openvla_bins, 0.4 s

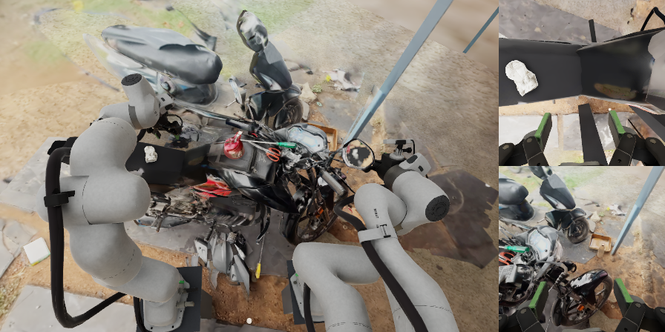R 441 -38 951, -6 -42 91, 100 -5 4, 91. L -356 -128 1157, 8 45 89, 99 5 -11, 81. Camera 1981, 0 -51 -86

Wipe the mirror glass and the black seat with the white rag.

128 128 128 128 128 128 254 98 135 151 130 122 106 225
